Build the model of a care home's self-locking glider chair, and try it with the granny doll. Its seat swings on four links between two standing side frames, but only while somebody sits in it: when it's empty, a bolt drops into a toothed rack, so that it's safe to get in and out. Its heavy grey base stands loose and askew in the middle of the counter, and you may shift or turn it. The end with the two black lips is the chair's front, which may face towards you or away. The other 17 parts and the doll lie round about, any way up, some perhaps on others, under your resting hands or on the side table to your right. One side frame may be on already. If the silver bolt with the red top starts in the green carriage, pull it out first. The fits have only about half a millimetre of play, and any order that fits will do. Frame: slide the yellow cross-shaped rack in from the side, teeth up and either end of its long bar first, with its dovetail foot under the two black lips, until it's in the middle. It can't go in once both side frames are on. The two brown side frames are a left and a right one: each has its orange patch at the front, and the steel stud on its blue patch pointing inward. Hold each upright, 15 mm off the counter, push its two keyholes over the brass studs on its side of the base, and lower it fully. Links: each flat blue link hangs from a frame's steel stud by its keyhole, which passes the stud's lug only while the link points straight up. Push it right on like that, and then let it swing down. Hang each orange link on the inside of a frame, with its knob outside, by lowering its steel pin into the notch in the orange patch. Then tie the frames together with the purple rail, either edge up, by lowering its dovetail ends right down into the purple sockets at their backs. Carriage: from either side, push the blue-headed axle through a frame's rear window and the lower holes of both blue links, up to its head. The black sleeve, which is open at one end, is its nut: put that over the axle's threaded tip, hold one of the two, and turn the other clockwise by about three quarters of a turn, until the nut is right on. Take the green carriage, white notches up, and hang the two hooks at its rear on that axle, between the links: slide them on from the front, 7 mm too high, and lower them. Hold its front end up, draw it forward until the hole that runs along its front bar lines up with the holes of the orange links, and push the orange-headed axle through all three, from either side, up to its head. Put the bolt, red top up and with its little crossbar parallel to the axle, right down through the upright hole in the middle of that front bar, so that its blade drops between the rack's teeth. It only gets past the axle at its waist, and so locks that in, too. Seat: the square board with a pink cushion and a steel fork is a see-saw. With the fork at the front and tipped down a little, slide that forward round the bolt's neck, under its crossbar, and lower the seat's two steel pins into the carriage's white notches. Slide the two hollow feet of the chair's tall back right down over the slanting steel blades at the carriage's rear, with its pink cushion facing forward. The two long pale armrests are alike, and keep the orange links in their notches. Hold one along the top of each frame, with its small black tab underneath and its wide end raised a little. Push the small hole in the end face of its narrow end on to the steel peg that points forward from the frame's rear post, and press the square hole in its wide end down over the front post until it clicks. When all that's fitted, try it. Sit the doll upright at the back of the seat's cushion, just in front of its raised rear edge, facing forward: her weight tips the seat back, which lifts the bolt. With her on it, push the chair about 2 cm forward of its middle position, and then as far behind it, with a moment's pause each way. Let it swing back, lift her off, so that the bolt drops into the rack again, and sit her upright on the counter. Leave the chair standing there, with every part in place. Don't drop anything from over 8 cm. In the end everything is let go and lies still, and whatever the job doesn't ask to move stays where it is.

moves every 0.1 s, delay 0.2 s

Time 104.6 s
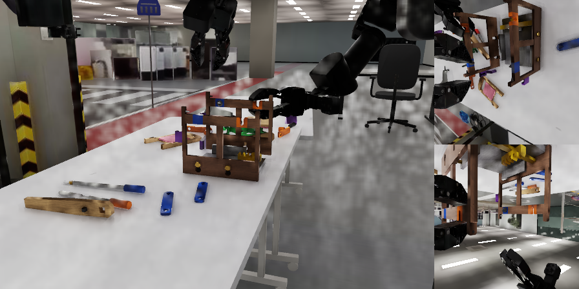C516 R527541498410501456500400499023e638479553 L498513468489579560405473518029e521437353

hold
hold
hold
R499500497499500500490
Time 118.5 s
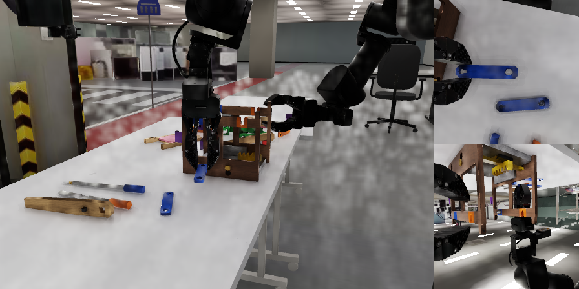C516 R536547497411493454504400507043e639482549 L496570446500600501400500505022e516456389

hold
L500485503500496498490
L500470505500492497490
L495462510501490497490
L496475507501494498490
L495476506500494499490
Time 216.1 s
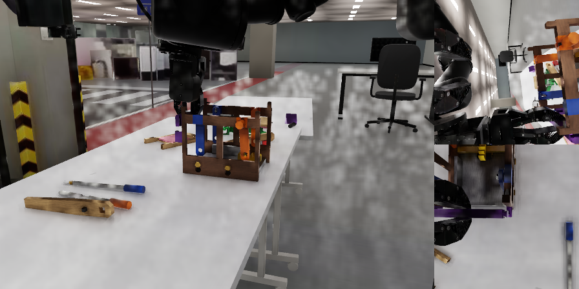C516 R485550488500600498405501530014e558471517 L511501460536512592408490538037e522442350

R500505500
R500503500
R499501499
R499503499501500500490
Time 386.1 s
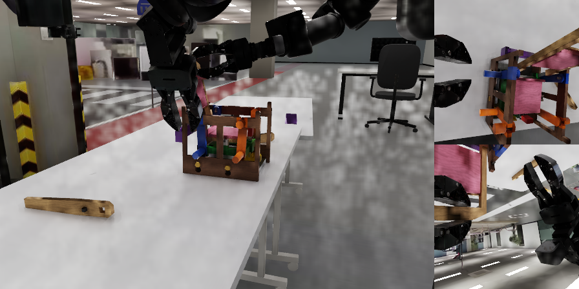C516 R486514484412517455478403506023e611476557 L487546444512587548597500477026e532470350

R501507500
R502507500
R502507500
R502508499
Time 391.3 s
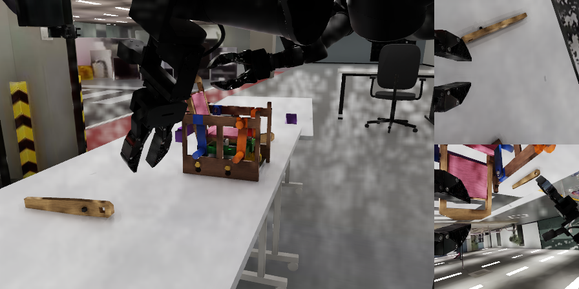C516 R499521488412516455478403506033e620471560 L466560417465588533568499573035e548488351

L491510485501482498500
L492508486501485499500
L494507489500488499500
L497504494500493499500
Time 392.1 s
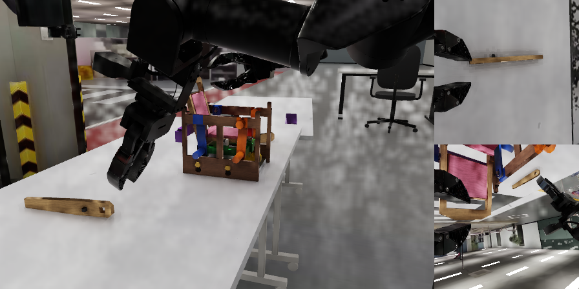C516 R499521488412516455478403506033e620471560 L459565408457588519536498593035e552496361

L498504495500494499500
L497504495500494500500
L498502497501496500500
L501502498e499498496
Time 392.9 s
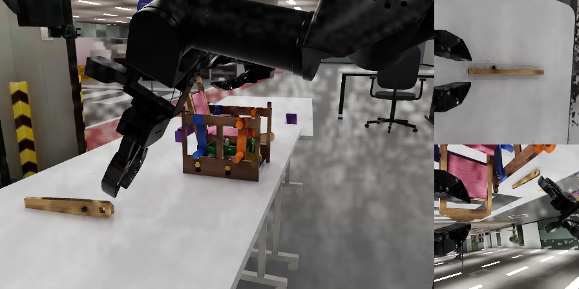C516 R499521488412516455478403506033e620471560 L457567405456588514526498597035e552497363

hold
L494513502
L487526504499500499500
L489525504
L491518504
L493514503
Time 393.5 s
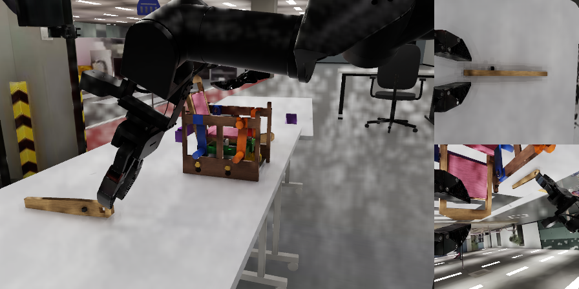C516 R499521488412516455478403506033e620471560 L454573405456589513526498597035e550496364

L494513503
L496507503500500500465
L498501501500500500465
L498499501501500500476
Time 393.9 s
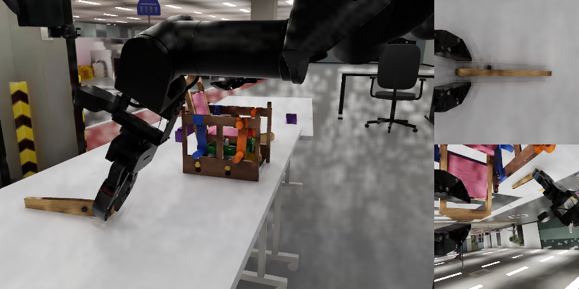C516 R499521488412516455478403506033e620471560 L451579406457589513526498597030e547495367

L499499501500500500490
L500499501500500500490
L500499501500500500490
L500493501
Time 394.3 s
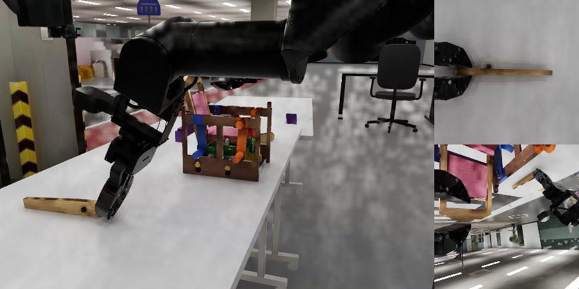C516 R499521488412516455478403506033e620471560 L451579406457589513526498597011e547495367

L500486501
L498473500
L498464499
L497475499
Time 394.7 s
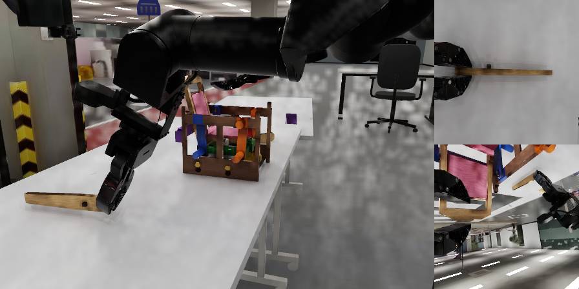C516 R499521488412516455478403506033e620471560 L452576407457589513526498597011e547494367

L497491499
hold
hold
hold
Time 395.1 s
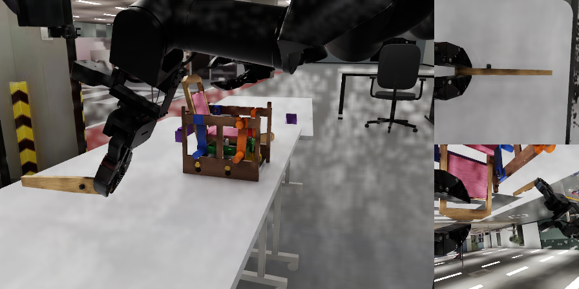C516 R499521488412516455478403506033e619471560 L451568407457589513526498597011e547494366

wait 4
R500499493504496498519 L511492507505500499490
R500498486507493497519 L521484515510499497490
R498494484508492497514 L524481516512499497490
R500496483509492496505 L524480518512499497490
R499495483509492497500 L525481516511498497490
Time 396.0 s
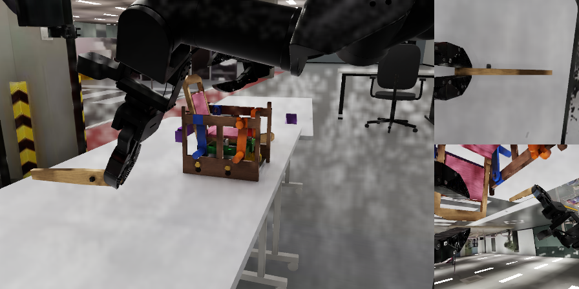C516 R499521485416523451474403499049e618470561 L457564410459589521525488596011e550496365

R499496483508492497500 L524481517512498497490e515505492
R499496483509492497500 L524481516512498496490e514503487
R499495483509492497500 L524484512510499496490
R499494483508492497500 L525483516511499497490
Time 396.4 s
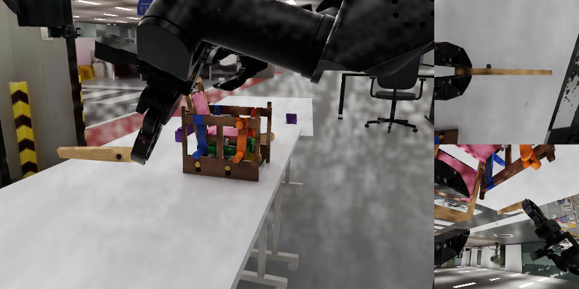C516 R499520479424535445470406483051e614469561 L467555419463585537522470593011e557500364

R499495483508492497500 L525482516511498497490
R499496483509491497500 L525481516511499497490e518502486
R499496483509491496500 L525482516511499497490e517498478
R497496485509492497500 L526486513510499496490
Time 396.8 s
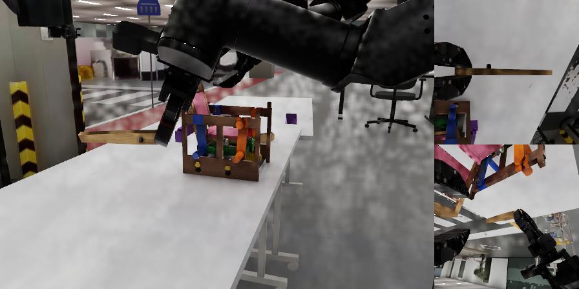C516 R500519472433546442467411468051e609469560 L478547426467580550519453586011e564503364

R498495485509493497500 L528484518511499496490
R499497485509493496500 L525482516511498496490
R498496484508492496500 L526482517512499496490e521501491
R497496485508492497500e477503490 L525482516511499496490e522500490
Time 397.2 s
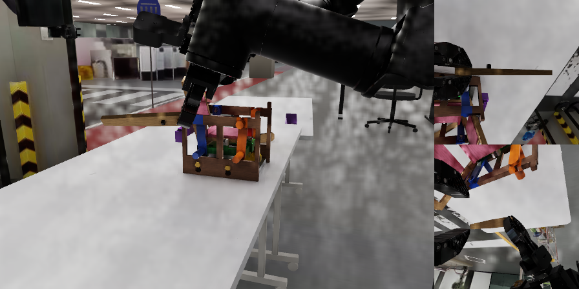C516 R500518465443558442467419452051e601468559 L488539432470572562515439578011e572503359

R497496485509492497500e477503489 L527483516510499496490
R497496486508493497500 L525483517511499497490
R496495488507494498500 L521486514510499497490
R498497491506495498500 L517488511508499498490e517499496
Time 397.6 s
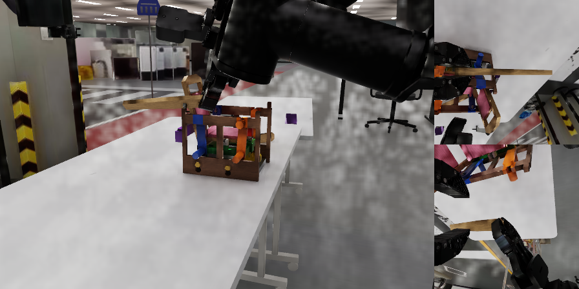C516 R500517459454568443469427439051e592469555 L499531439473562573510426567011e580504357

R499498492505496498500 L513490509506499498490e514498493
R498499494504497498500 L512493507504499498490
R499500496502498499500 L508496505503500499490
R499500495503497499500 L504498503
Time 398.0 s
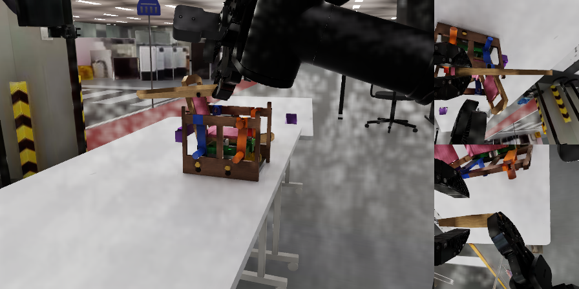C516 R500516455460574446471433431051e584468552 L505526444473555579507419558011e587504357

R500500494505496498500
R498498492505496498500 Le500497492
R498499493505496498500 Le499496491
R499500493504496498500
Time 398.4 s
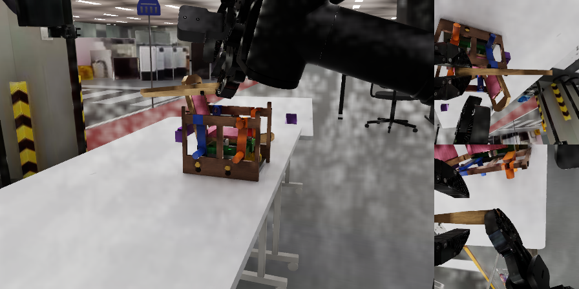C516 R500516452464577447473438427051e580467549 L506525444474554580506418557011e588504357

R499499494504497498500
R499500497503498499500
R499500498
hold
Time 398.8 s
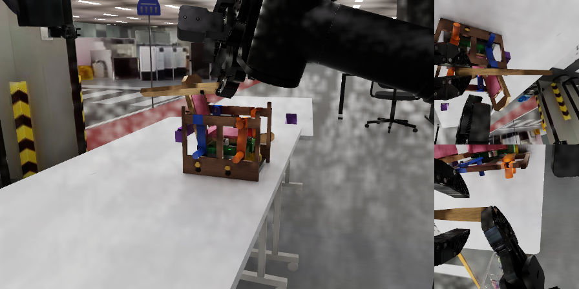C516 R500515450469581450475442422051e575466546 L507525445474554580506418557011e588504355

hold
hold
hold
hold
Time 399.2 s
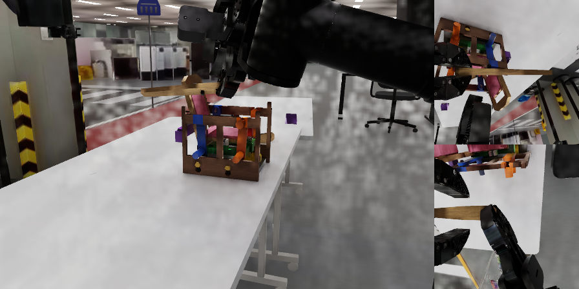C516 R500515449469581450475443422051e574465545 L507525445474553580506418557011e588504355

R496508496
R494515493
R495516492
R498511495
R498509495
R498509495
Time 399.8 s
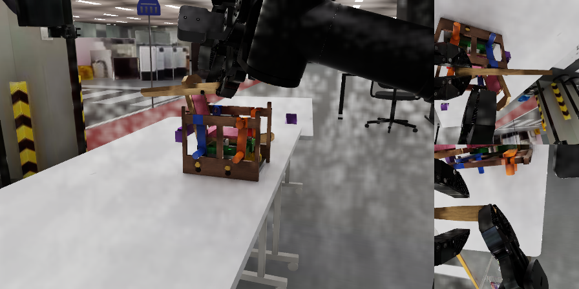C516 R498520447469581451475443422051e573467543 L507525445474553580506418557011e588504355

R499509495
R499506497
R499505497
R499506496
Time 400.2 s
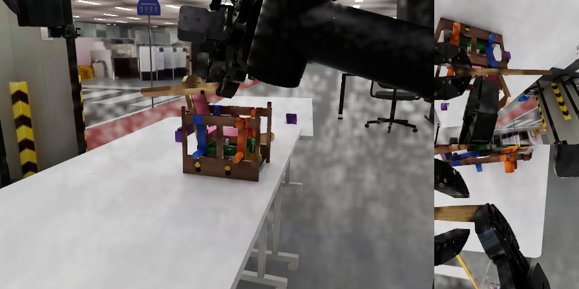C516 R497523445469581451475443422051e572468541 L507525445474553580506418557011e588504355

R499507496
R499507497
R500504498501500500460
R501502499501500500460
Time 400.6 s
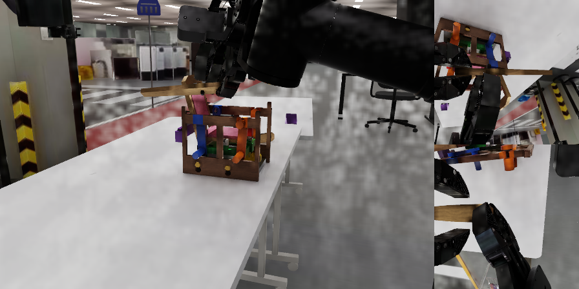C516 R496524444469581451475443422051e571469540 L507525445474553580506418557011e588504355

R501501499500500500460
R501500500500500500472
R500500500500500500472
R500500500500500500472
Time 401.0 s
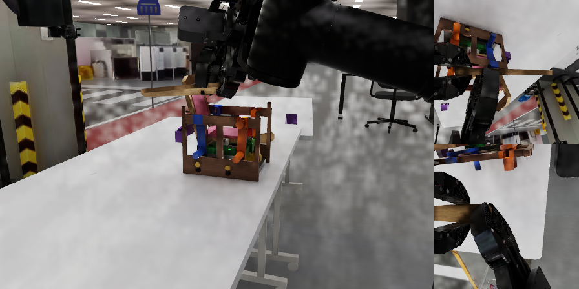C516 R496525444469582451475444421030e571469539 L507525445474554580506418557011e588504355

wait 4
L500500500500500500516
L500500500500500500516
L500500500500500500513
L500500500500500500506
hold
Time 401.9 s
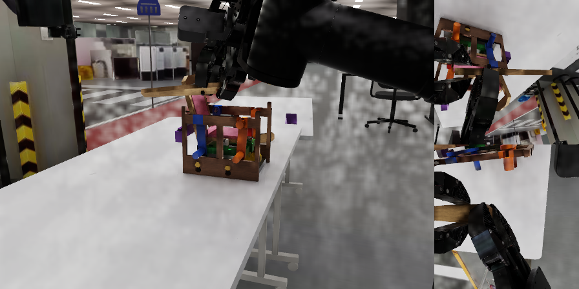C516 R496525444469582451475444421030e571469539 L507525445474554580506418557023e588504355

hold
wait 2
L503493490
L506487481
L511482477500501501500
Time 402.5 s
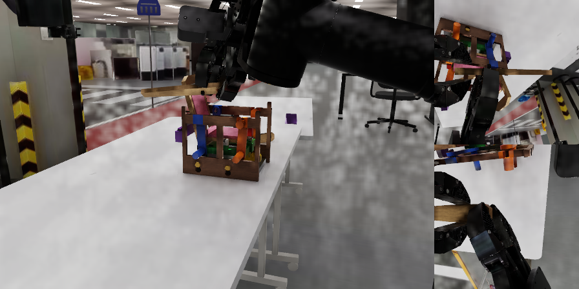C516 R496525444469582451475444421030e571469539 L507524444474553581506418556026e589503354

L517478480501502501500
L511486487
L514492505501504501500
L521491520504507501500
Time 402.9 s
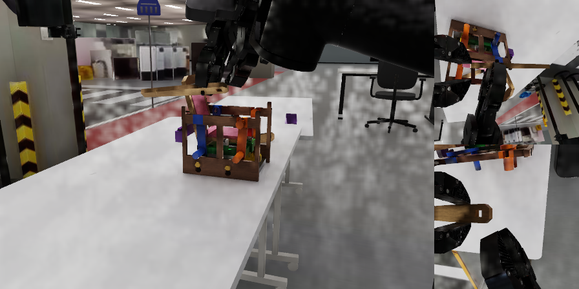C516 R496525444469582451475444421030e571469539 L512516437475552582508417555026e592500348

L526489526505508500500
L516493516503504500500
R507489507503500499490 L516498516503503498500
R513478515505500498490 L522502522504505496500e504501502
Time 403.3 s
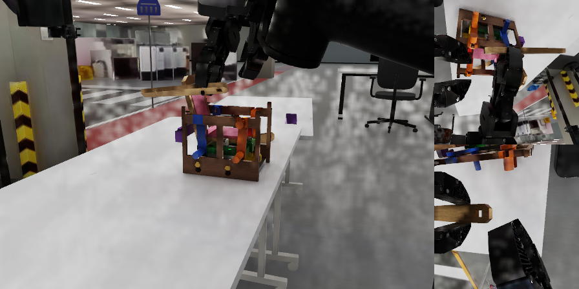C516 R496525444469582451475444421030e571468540 L519513443481548586512414550026e593500348

R512469517505500499490 L528504526505506495500e504501503
R506479511503500500490 L518503515502504497500
R507479510503500500490 L518506514502503496500
R512475516506500498490 L523510519502503493500
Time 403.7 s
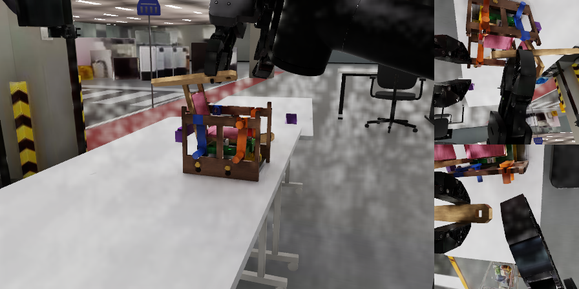C516 R501518449472586457474450418030e572465543 L528513451489544589511411545026e594501350

R512468518506500499490 L528514523503504491500
R506479510503500500490 L517509514502502495500
R508483512504500499490e503496505 L516513512500501494500
R515481519507500498490e504494507 L521519515500501491500
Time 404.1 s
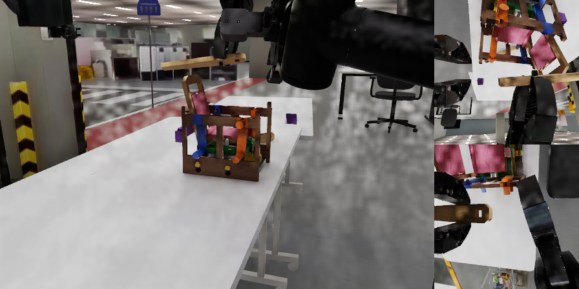C516 R506510455474589463473457414030e573460547 L536516458496541591506409541026e597502353

R516476521507500498490 L525523518500502490500
R509484513504500499490 L516515511500501493500e501499498
R510488515505500500490 L506506504e497497493
R519490523508500498490 L501503500
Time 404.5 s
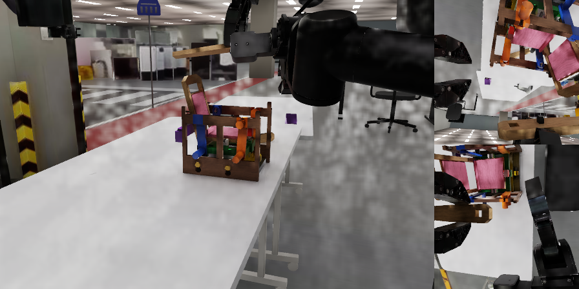C516 R512503462478593472471466410030e574457549 L543522464502541591497409541026e600503356

R521488526509500497490
R511492515505501499490
R511497516505501499490
R519501524508500497490e510484512
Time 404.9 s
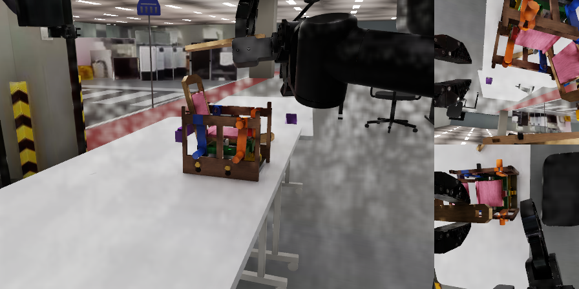C516 R519500471481596482470477407030e577454553 L544523465503541591495409541026e599503354

R523502528509500497490e512481513
R513501518506500499490
R511511513505500498490
R514521517506500497490 Le497498495
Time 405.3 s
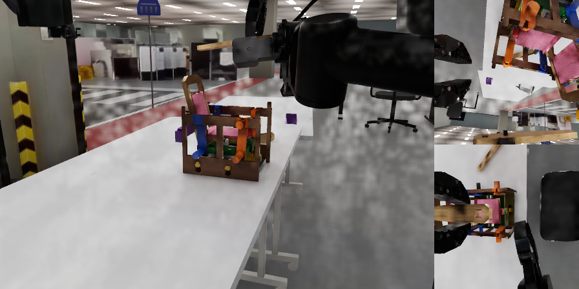C516 R525500480484598492469487406030e581449557 L544523465503541591495409541026e599503354

R518526520507500497490e511495508 Le497498495
R514530514505500498490e509496506
R509533510504500499490
R508535508503500498490
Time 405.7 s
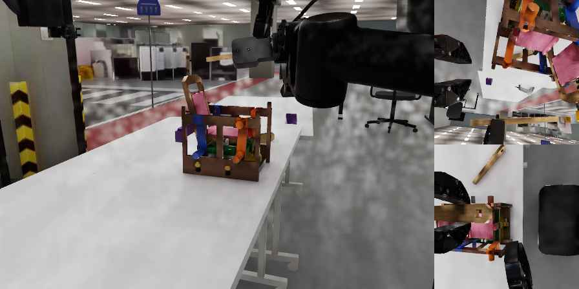C516 R531508487487599500469496405030e584449559 L544524465503541591495409541026e599502353

R507523504
R504522503
R502525503
R505526503501500498490
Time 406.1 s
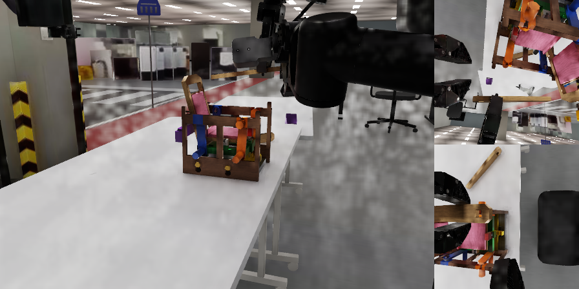C516 R533519489488599503469499405030e586451559 L544524465503541591495409541026e599502353

R503518502
R501515500
R500514500
R501513500
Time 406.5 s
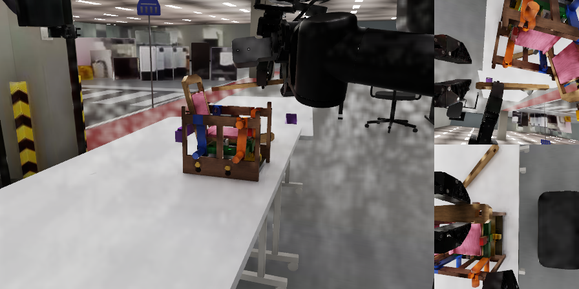C516 R534528490488599504469500405030e587454559 L544524465503541591495409541026e599502353

R501510500
R501509500e498498500
R500508499e498498500
R499507501
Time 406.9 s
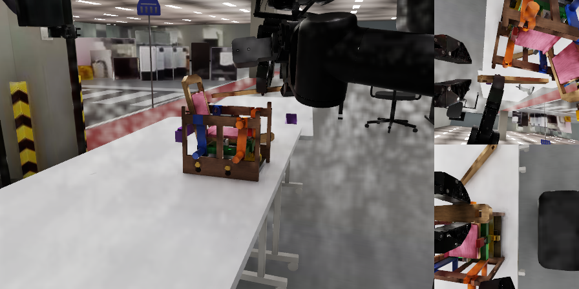C516 R534532490489599504469500405030e587455559 L544524465503541591495409541026e598502353

R499507500
R500505500
R500503500
hold
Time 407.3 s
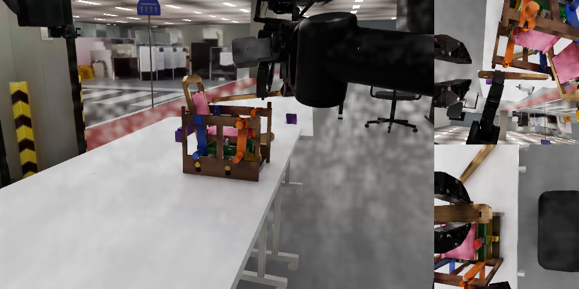C516 R534535490489599504469501405030e586455558 L544524465503541591495409541026e598502353

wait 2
R499503500500500501490
R498506500500500502490
R498507500500500502490
R499506500
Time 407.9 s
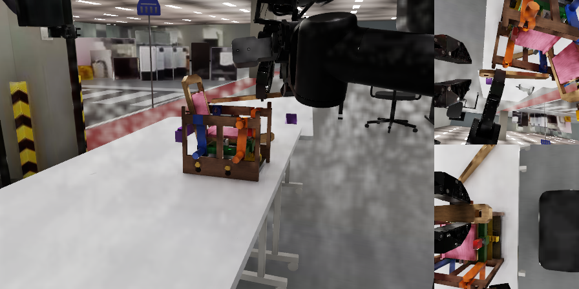C516 R533536491487599504469500405030e587456558 L544524465503541591495409541026e598502353

R498503501
R497501502
R495501502500500501490
R493500502
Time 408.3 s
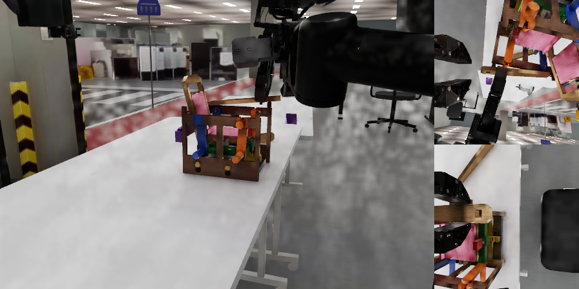C516 R533538491486599504469500405030e587457558 L544524465503541591495409541026e598502353

R492500502
R492499502
R500500500
R500500500
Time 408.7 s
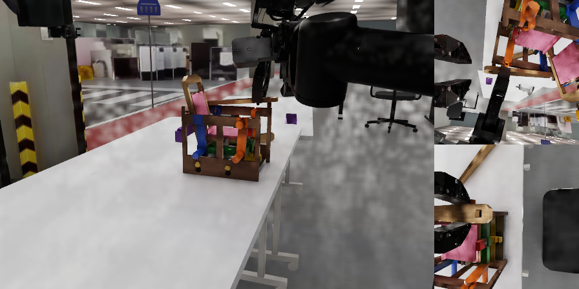C516 R531538491486599504469500405030e586457558 L544524465503541591495409541026e598502353

hold
hold
hold
hold
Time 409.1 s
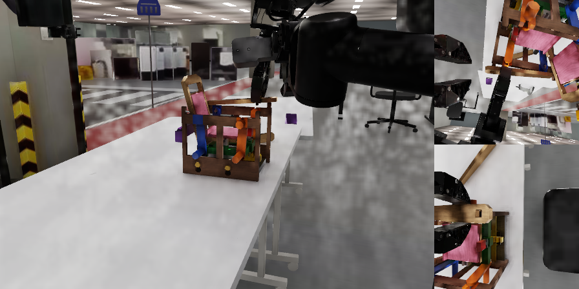C516 R530538492485599504469500405030e586456558 L544524465503541591495409541026e598502353

hold
R501499500
R499499501
R496499501
R497499501
R498499500
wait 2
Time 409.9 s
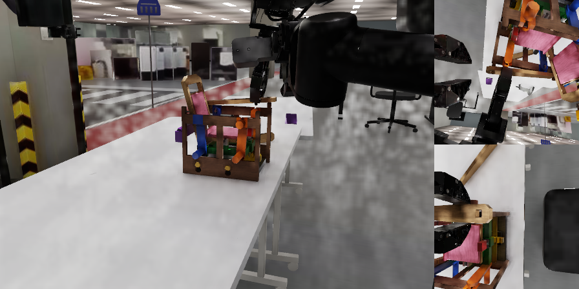C516 R530538492486599504469500405030e586456558 L544524465503541591495409541026e598502353

R500501500501500502490
R501503500502500503490
R501506499502500505490
R501507500502500505490
R502506501501500503490
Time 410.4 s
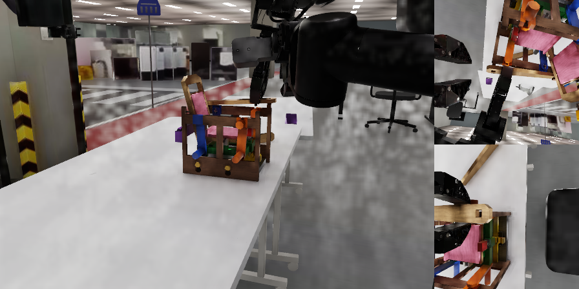C516 R529539492482598506469500405030e586457558 L544524465503541591495409541026e598502353

R502508501501501502490
R500500500500500500490
R500500500500500500490
hold
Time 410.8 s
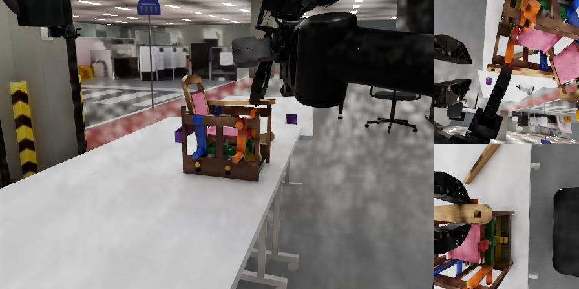C516 R529540491478597507470500405030e587458558 L544524465503541591495409541026e598502353

hold
hold
hold
R501501500
